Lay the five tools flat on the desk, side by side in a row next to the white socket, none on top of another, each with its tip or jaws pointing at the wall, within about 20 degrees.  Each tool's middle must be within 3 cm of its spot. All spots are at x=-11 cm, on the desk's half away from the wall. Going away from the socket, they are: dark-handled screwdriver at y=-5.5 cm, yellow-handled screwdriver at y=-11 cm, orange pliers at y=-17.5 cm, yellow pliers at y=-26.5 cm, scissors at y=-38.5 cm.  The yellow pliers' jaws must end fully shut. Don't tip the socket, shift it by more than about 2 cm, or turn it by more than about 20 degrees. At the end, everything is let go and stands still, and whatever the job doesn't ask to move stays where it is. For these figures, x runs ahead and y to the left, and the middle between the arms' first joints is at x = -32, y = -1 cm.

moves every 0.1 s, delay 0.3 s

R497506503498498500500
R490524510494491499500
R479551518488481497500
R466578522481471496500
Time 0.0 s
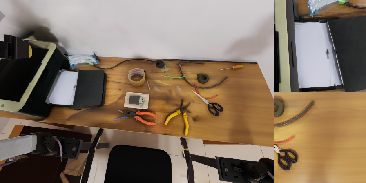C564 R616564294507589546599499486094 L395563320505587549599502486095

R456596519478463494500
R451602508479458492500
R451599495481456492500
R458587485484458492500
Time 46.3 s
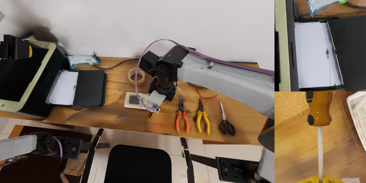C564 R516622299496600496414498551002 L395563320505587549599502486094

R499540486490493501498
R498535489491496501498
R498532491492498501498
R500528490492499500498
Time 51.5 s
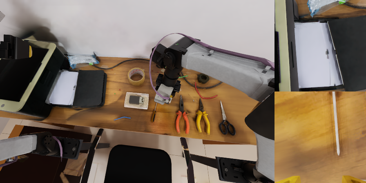C564 R525626308491598484410499544033 L395563320505587549599502486094

R617488570521538499500
R622488558521537497500
R621489543520536496500
R613488530518532495500
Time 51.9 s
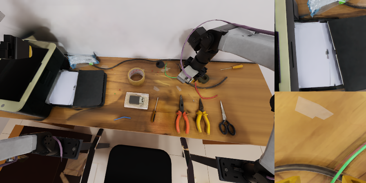C564 R560628332488599501434491575033 L395563320505587549599502486094

R597486521517528495500
R575485514515522495500
R548486510512514496500
R522487509509507498500
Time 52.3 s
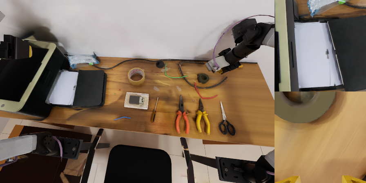C564 R601627342497598518468482593033 L395563320505587549599502486094

R505488510507502499500
R499490508505501499500
R499490506504501499500
R499490506504501500500
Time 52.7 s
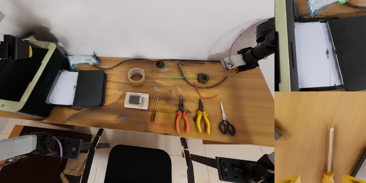C564 R618626343504597525482476595033 L395563320505587549599502486094

R499490506504501500500
R498490505504500500500
R498491505503500500500
R498494503
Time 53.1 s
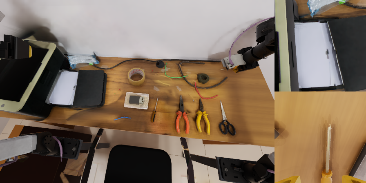C564 R618626344504596526483475595033 L395563320505587549599502486094

R498499502
R498500502
R499500501
hold
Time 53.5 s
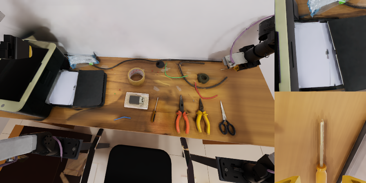C564 R618624345505596529483473595033 L395563320505587549599502486094

hold
hold
R497512503500500500487
R495523504499501500487
R493530505498501500493
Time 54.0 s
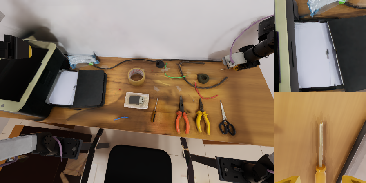C564 R618624345505596529483472595033 L395563320505587549599502486094

R494532501496501500500
R498538498494501500500
R501539497494501500500
R503537497495501499500
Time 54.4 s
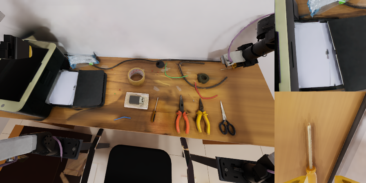C564 R616624348505594533483469593021 L395563320505587549599502486094

R503535496495501499500
R503533495495501499500
R502531495495501500500
R502531495494501500500
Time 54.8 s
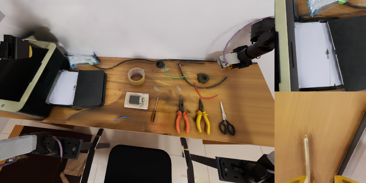C564 R616628350505595532483469594021 L395563320505587549599502486094

R502532494494501500500
R502532494494501500500
R502527495495501500500
R502523495495501500500
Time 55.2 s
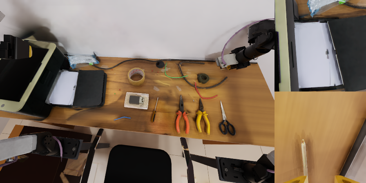C564 R616631350505595532483469594021 L395563320505587549599502486094

R502522494495500500500
R502521494495500499500
R502520494496500499500
R502520494496500499500
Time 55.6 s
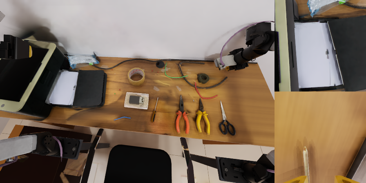C564 R616633351505595531483470594021 L395563320505587549599502486094

R502518494496500500500
R501514493496500500500
R501508494
R501503496
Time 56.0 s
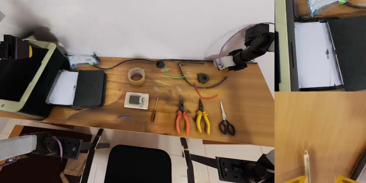C564 R616636351505595530483471594021 L395563320505587549599502486094

R501500498
hold
hold
R500502498500500500491
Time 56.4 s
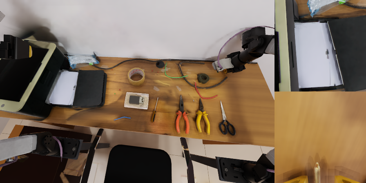C564 R616639349505596528483473595021 L395563320505587549599502486094

R500503497500500500491
R500503497500500500482
R500502498500500500487
hold
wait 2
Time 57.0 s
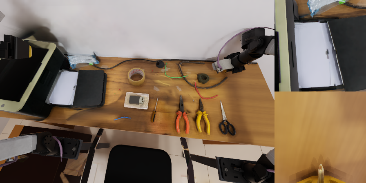C564 R616639349506596528483474595003 L395563320505587549599502486094

hold
R498483495
R498465491
R492451479
R486437471
R489444479504500500498
R491459490504500500498
R495479498
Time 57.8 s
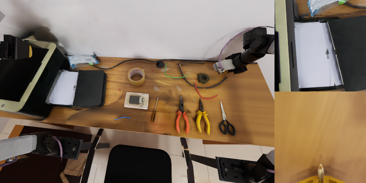C564 R616636344505597524483477596003 L395563320505587549599502486094

R497491498
R497491499
R497491500
R497491501
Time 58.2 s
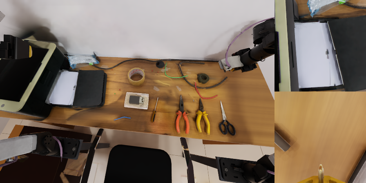C564 R614625341506596527483474595003 L395563320505587549599502486094

R498491502
R499490503
R500491503
R500491503
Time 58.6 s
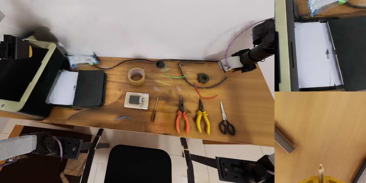C564 R613626340505597525483476596003 L395563320505587549599502486094

R501492503
R500495503
R500498502
hold
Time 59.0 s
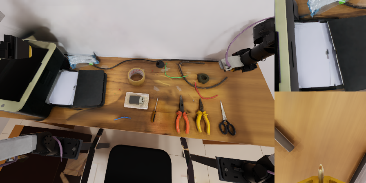C564 R613624340505596526484475595003 L395563320505587549599502486094

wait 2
R487499494499508500498
R474498487498517500498
R463498480496524500498
R460501473495528500498
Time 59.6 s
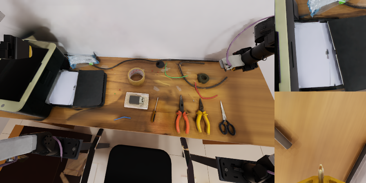C564 R613623340506596527484474595003 L395563320505587549599502486094

R477506476494523500498
R482510474493525499498
R480510473493528499498
R487509477494523499498
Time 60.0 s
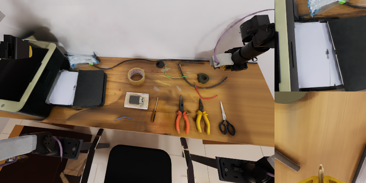C564 R599620338509596526500474596003 L395563320505587549599502486094

R478509475494523500498
R474508473494525500498
R483507477495521499498
R479507476494523500498
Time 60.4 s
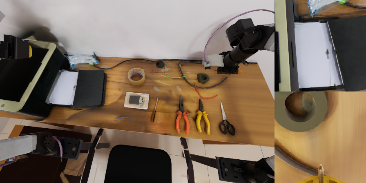C564 R592620333513597520520477595003 L395563320505587549599502486094

R477506476494526500498
R484505481495522499498
R479506480495523500498
R474509477494525500498
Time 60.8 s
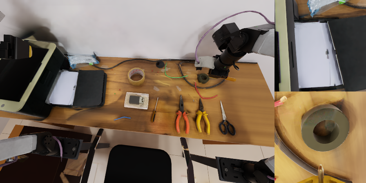C564 R582621328515598515539480590003 L395563320505587549599502486094

R482511480494521499498
R477512479493522500498
R474515477492525500498
R481516481492521500498
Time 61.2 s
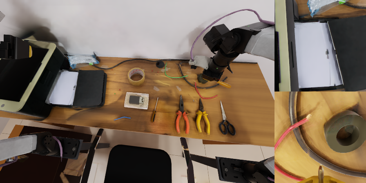C564 R574619323515598511557482580003 L395563320505587549599502486094

R476516478492523500498
R473516475491525501498
R481515480492521500498
R476515478492522501498
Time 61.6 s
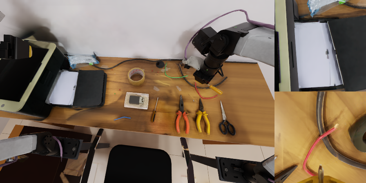C564 R565618319515599507571485569003 L395563320505587549599502486094

R473515476492525501498
R480515481493521500498
R475515479493522500498
R472515477492525500498
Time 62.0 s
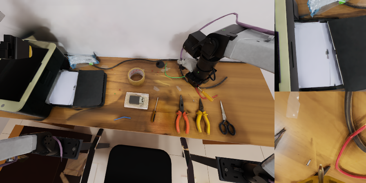C564 R556618314512599502584489553003 L395563320505587549599502486094

R480515482493520500498
R475515479493522500498
R473515477493525500498
R480515482493521499498
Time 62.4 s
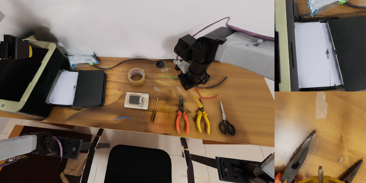C564 R547618310508600498593493536003 L395563320505587549599502486094

R475518480493522500498
R473520479493525501498
R472530479494529501498
R471537480495529501498
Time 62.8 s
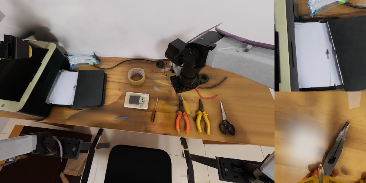C564 R538618305504600495598497518003 L395563320505587549599502486094

R481538485495523500498
R493541491495516498498
R500541497496510498498
R503541498496505497498
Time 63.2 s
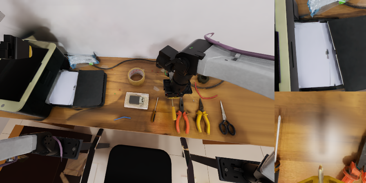C564 R528621299498600493600502495003 L395563320505587549599502486094

R504539498496503497498
R504536498496502497498
R506531497496501497498
R506530497496501497498
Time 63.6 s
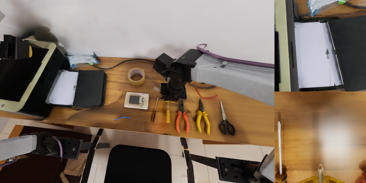C564 R526627298496600493599503486003 L395563320505587549599502486094

R507530496496501496498
R507531495495501496498
R508532494495501496498
R509530494495501496498
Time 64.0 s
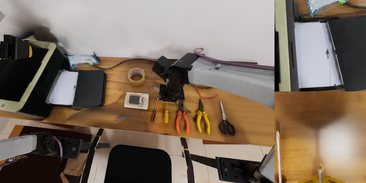C564 R525631299495600493599504485003 L395563320505587549599502486094

R509526494495501496498
R508523495496501496498
R508522494496501496498
R509521494495501496498
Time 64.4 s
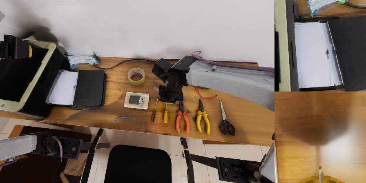C564 R525634299495600493599504485003 L395563320505587549599502486094

R510521494495501495498
R508518494495500496498
R505512496497500497498
R503504498
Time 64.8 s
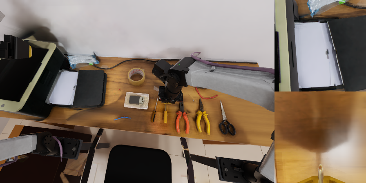C564 R525636298496600492599503485003 L395563320505587549599502486094

hold
hold
R501499501500500500520
R501499501500500500520
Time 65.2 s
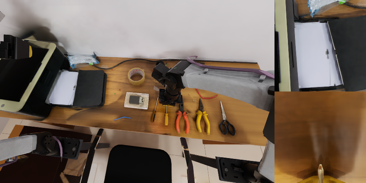C564 R527639297499599489599500485003 L395563320505587549599502486094

R501499500500500500515
hold
hold
hold
R501484501
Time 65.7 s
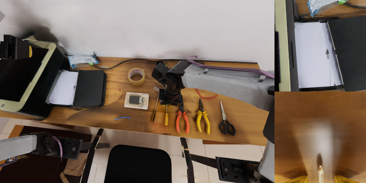C564 R527639297499599489599500484021 L395563320505587549599502486094

R500469501
R506447501501502500509
R511427503503503501509
R528419502504507501540
R542419501504510501540
R556431499504514499540
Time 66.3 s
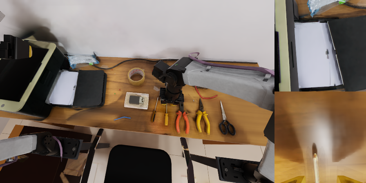C564 R528634297500599487599498484027 L395563320505587549599502486094

R563442498503515498528
R558456496503514497518
R552467494502512496505
R545473493502510497500
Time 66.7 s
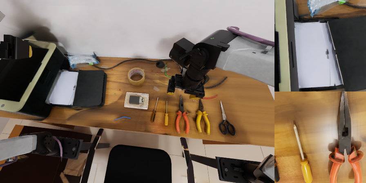C564 R540612299496600492596502472082 L395563320505587549599502486094

R532480494501507497500
R534480495502507498500
R536479497503507498500
R541478497504509498500
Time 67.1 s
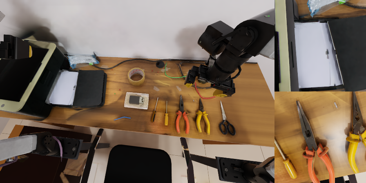C564 R556603300497600494591501458093 L395563320505587549599502486094

R536478497504507498500
R531481496503505498500
R525485496502503498500
R523486497502503498500
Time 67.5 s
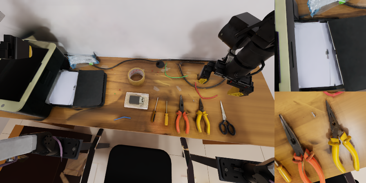C564 R567598300497600496586500448093 L395563320505587549599502486094

R520486497503502498500
R516485497504501498500
R513486498504501499500
R511486498504500499500
